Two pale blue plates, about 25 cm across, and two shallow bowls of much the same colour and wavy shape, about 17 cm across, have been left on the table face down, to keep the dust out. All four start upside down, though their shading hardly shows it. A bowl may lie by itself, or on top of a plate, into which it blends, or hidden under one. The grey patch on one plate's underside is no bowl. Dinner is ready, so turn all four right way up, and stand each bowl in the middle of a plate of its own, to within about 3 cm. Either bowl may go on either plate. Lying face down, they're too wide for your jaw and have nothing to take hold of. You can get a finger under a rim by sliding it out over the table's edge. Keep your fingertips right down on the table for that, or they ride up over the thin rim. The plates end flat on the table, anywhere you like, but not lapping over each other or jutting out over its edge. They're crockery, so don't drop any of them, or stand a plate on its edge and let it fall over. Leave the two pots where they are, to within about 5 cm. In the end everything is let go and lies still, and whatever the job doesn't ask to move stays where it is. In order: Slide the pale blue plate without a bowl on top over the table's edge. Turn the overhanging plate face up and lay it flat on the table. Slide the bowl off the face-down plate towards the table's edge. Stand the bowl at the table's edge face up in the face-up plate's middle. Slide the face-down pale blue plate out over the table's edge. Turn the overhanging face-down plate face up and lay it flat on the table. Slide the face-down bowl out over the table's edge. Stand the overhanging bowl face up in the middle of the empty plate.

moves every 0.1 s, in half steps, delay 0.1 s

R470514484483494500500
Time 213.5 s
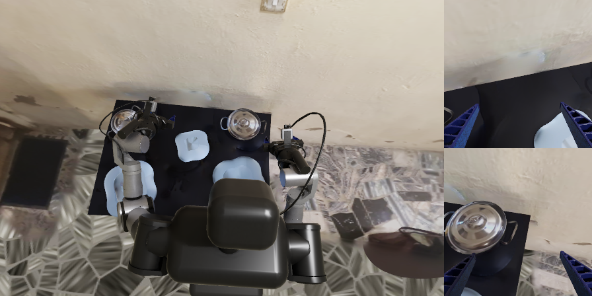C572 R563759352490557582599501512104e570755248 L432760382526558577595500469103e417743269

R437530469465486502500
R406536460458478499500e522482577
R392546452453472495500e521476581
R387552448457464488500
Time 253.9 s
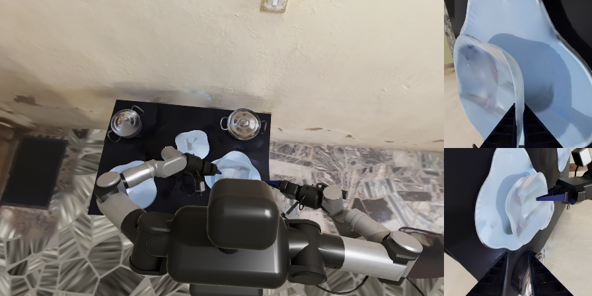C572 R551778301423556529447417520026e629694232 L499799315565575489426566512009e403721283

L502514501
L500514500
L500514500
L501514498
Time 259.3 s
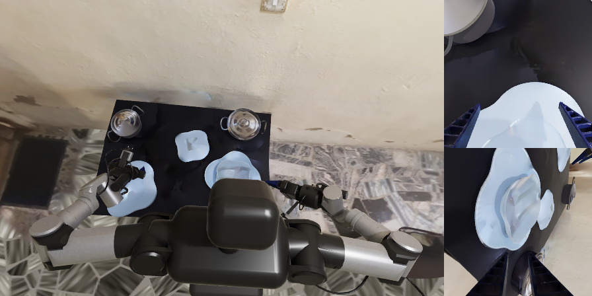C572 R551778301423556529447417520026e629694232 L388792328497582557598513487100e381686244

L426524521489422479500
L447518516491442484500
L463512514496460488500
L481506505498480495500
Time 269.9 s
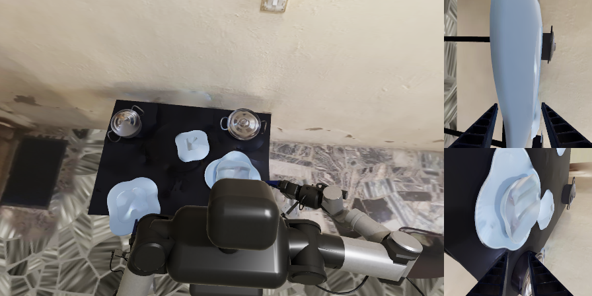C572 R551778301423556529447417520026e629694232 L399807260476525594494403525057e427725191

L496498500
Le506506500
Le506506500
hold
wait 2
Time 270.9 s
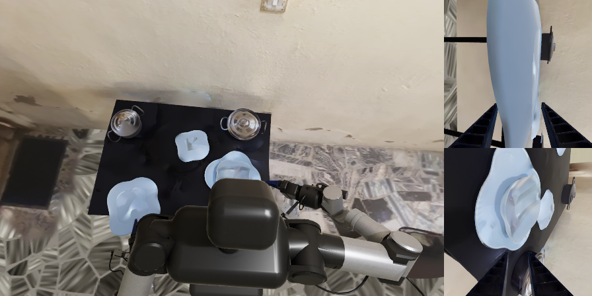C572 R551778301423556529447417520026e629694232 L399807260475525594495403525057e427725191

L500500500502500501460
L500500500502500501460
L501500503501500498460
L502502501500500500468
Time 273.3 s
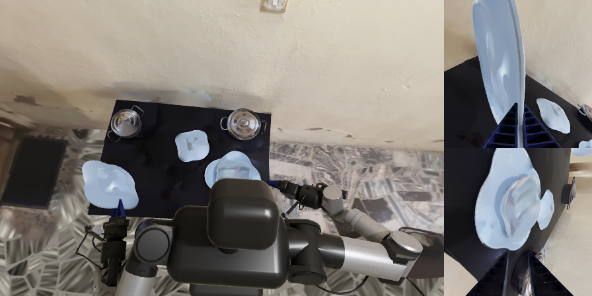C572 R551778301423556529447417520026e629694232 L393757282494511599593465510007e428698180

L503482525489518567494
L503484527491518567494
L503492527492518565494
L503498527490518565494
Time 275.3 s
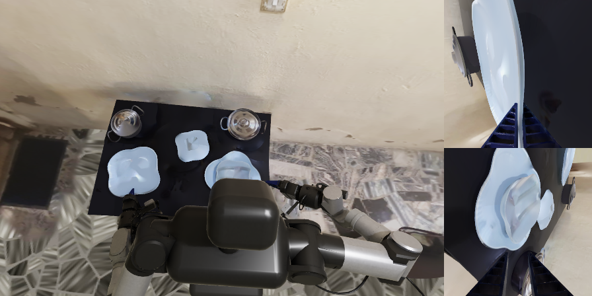C572 R551778301423556529447417520026e629694232 L393801297485556581509583445007e421720190

L504520506
L503516503
L504510501
L504504501
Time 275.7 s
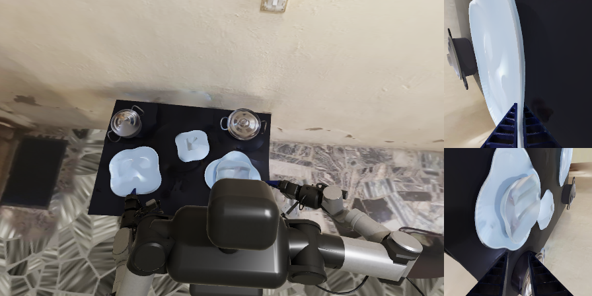C572 R551778301423556529447417520026e629694232 L393803298485555582509583445008e423723191

L504502500
L504504500
L504502500
L504502500
L504502501
L502502501
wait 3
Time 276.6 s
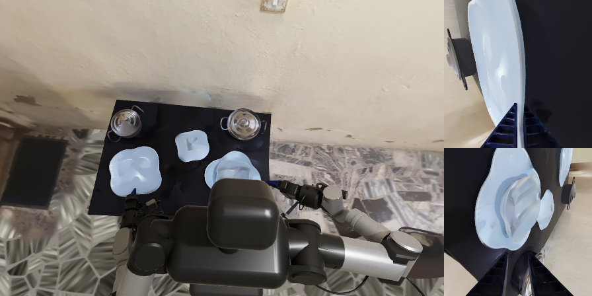C572 R551778301423556529447417520026e629694232 L393804298486555582509583445008e423723192

L502500501500502500519
L502500501500500500519
L499498502500500500515
L499496502
L499496502
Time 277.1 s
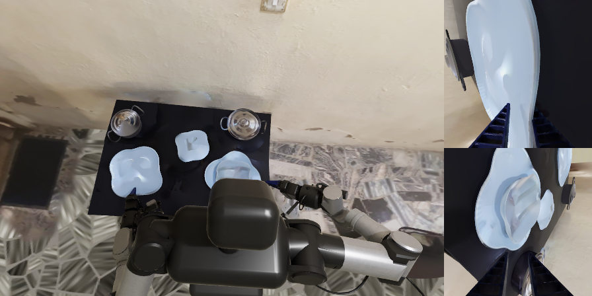C572 R551778301423556529447417520026e629694232 L394804298486556582509583445026e424723191

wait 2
L500492489
L502484477
L505478465
L505472459
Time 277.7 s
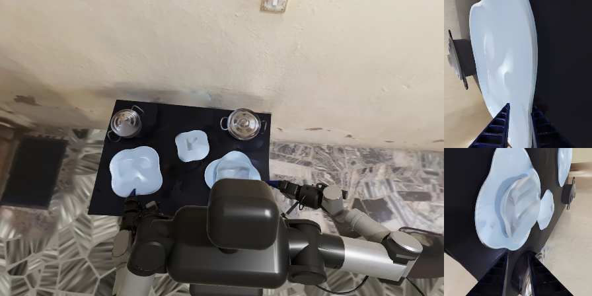C572 R551778301423556529447417520026e629694232 L395800293487556582509583445027e426719188

L506464457
L505460459
L505454464
L504450467
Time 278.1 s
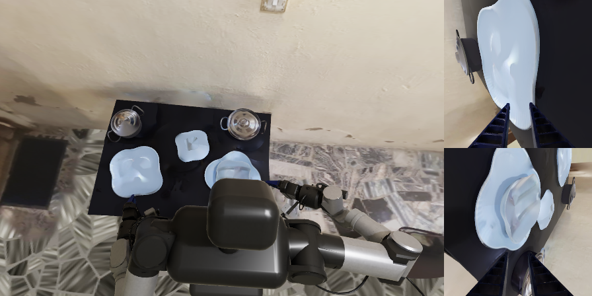C572 R551778301423556529447417520026e629694232 L396792286487556582509583445027e431712183

L501468481
L500490494
hold
hold
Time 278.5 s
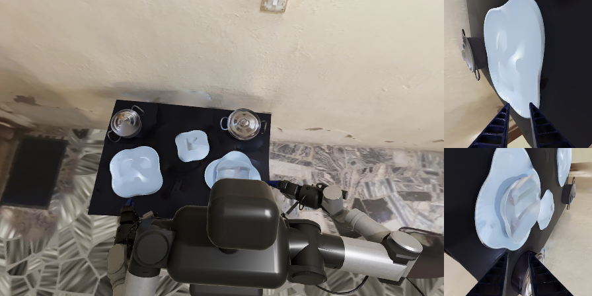C572 R551778301423556529447417520026e629694232 L396789284486556582508583445027e430707181

hold
L520498525497494490540
L540496552495490479540
L568492584495490468540
L578494598493488463526
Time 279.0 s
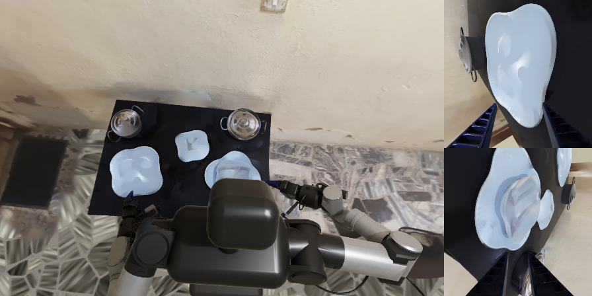C572 R551778301423556529447417520026e629694232 L401789293487560579525579444071e417706188

L588492606493488461514
L584494605491486462500
L583494607490484464500
L583492609491482467500
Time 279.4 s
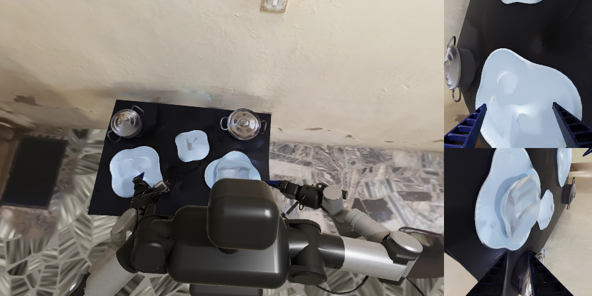C572 R551778301423556529447417520026e629694232 L419789316496570572556561444085e397715213

L583494609491482467500
L581496608489482468500
L574500608488478470500
L574500610488476470500e553586630
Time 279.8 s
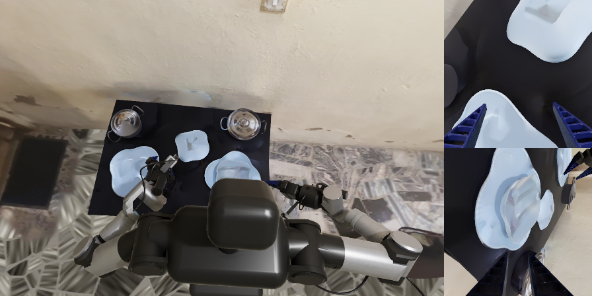C572 R551778301423556529447417520026e629694232 L433789334502575566574543449085e397729236

L574504608487476472500
L574506608487476473500
L575508606484474475500
L572510603484474475500
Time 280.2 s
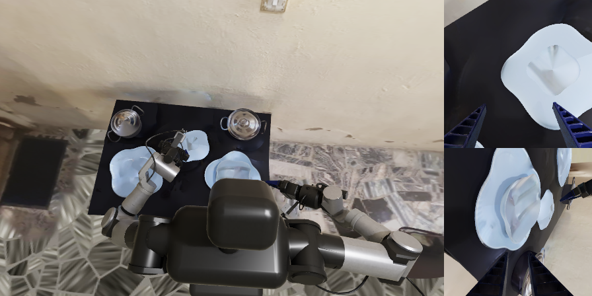C572 R551778301423556529447417520026e629694232 L448791355506581558590521461085e411741262

L572512603483474476500
L569518599483472478500
L554512576487478484500
L536508552491486490500
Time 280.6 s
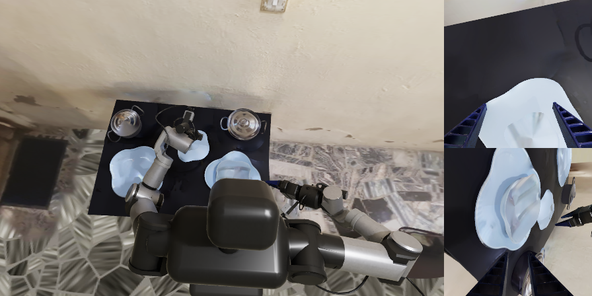C572 R551778301423556529447417520026e629694232 L463793374510586550597503476085e427741281

L513504527495492496500
L505500510
hold
hold
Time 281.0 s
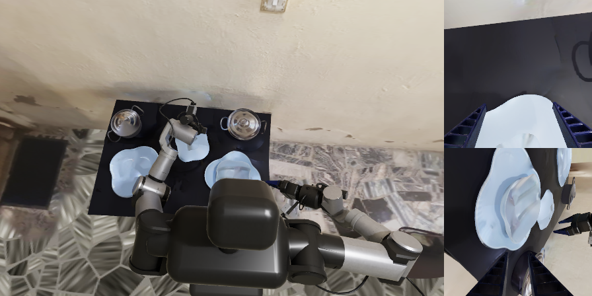C572 R551778301423556529447417520026e629694232 L464794377510587549598500479085e432740287

hold
L501522509
L502546516
L501562509
L500564504
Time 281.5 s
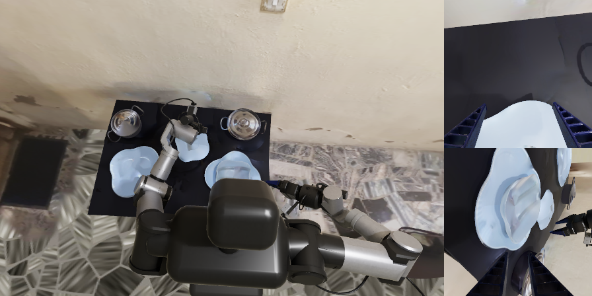C572 R551778301423556529447417520026e629694232 L465801380510586549598500480085e433740287

L497546490
L495528479
L492512469
L492504460
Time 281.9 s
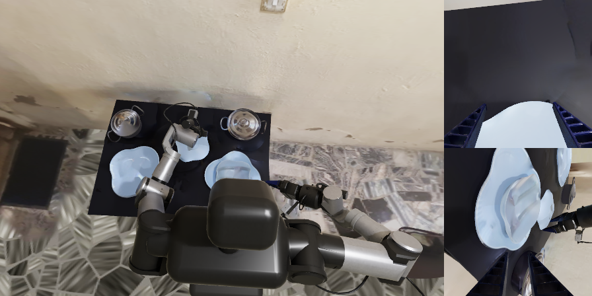C572 R551778301423556529447417520026e629694232 L465807377510587549598500480085e433743283

L487500450
L487500444
L486504437
L487504433
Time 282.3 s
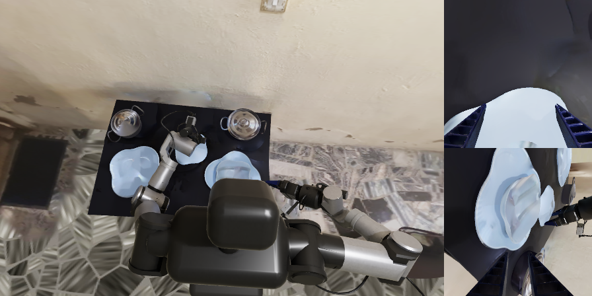C572 R551778301423556529447417520026e629694232 L462807366510586550598500480085e428746274

L487506429
L485506428
L485504428
L485504428
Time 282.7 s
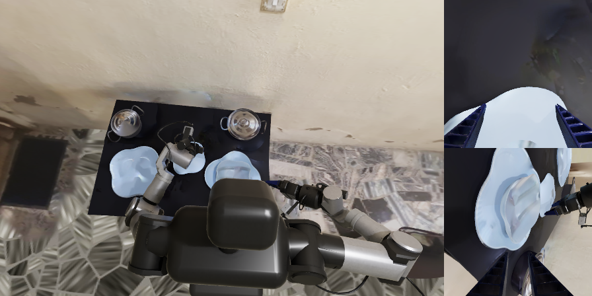C572 R551778301423556529447417520026e629694232 L459807353510586549598500480085e423749263

L485504428
L486502430
L486504430
L487504429
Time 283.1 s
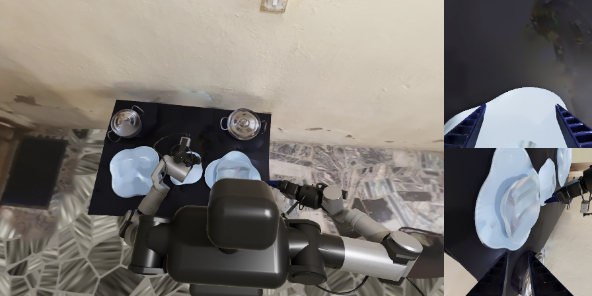C572 R551778301423556529447417520026e629694232 L456807338510586549598500480085e418749249

L487504429
L487504429
L487502429
L487502427
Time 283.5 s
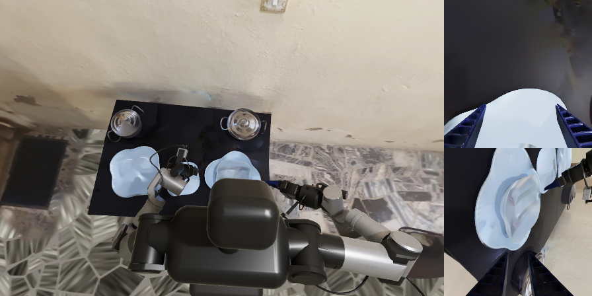C572 R551778301423556529447417520026e629694232 L453807326510586549598501480085e415746237

L487502429
L489502429
L489502429e497474428
L489504429e498468426
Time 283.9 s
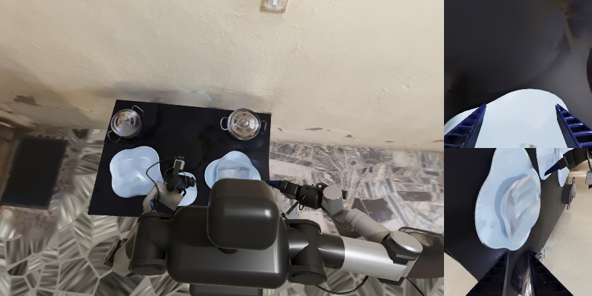C572 R551778301423556529447417520026e629694232 L451807310510586549598500480085e412740222

L486502430
L486502437
L491502456
L492500465
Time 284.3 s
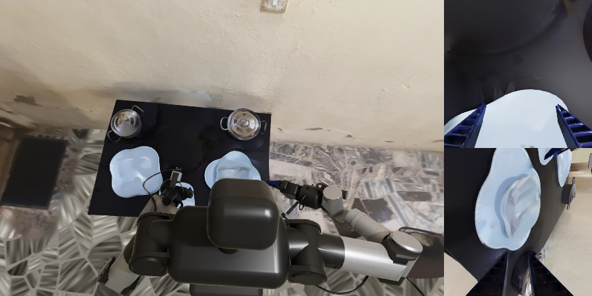C572 R551778301423556529447417520026e629694232 L449808301510587549598500480085e412735212

L494500466
L493502467
L494502472
L494502476
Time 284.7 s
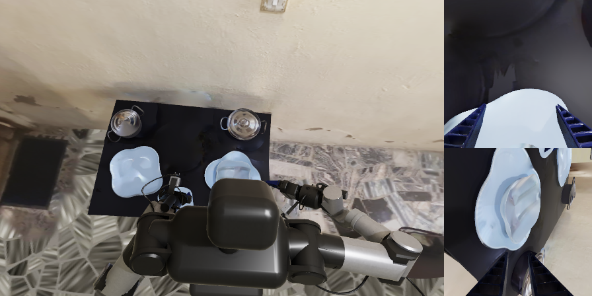C572 R551778301423556529447417520026e629694232 L447807295510586549598500480085e412731207

L498502484
L497502486
L496502483
L496502481
